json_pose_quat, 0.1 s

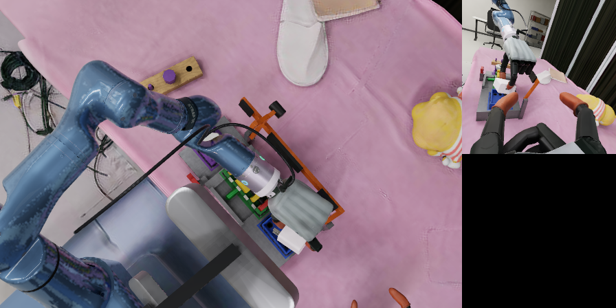R 355 -239 208, 41 90 -12, 89 -36 30, 60, tips 29 91 127, 23 142 141, 4 69 73, -14 77 68, -33 79 67. L 339 -64 126, -19 -23 -96, 21 -96 19, 49, tips -17 89 125, -3 132 151, 7 71 81, 25 77 72, 45 80 77. Camera 223 -9 1374, 10 11 -99, 74 -67 0
{"right": {"position": [0.355, -0.239, 0.208], "rotation": [0.271, -0.561, -0.497, -0.604], "gripper": 0.060, "thumb": [0.029, 0.091, 0.127], "index": [0.023, 0.142, 0.141], "middle": [0.004, 0.069, 0.073], "ring": [-0.014, 0.077, 0.068], "little": [-0.033, 0.079, 0.067]}, "left": {"position": [0.339, -0.064, 0.126], "rotation": [0.106, 0.984, 0.098, -0.106], "gripper": 0.049, "thumb": [-0.017, 0.089, 0.125], "index": [-0.003, 0.132, 0.151], "middle": [0.007, 0.071, 0.081], "ring": [0.025, 0.077, 0.072], "little": [0.045, 0.080, 0.077]}}

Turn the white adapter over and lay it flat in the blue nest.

{"right": {"gripper": 0.067, "thumb": [0.029, 0.092, 0.127], "ring": [-0.014, 0.077, 0.067]}, "left": {"position": [0.339, -0.060, 0.118], "rotation": [0.076, 0.992, 0.064, -0.079], "gripper": 0.000, "thumb": [-0.017, 0.088, 0.125]}}
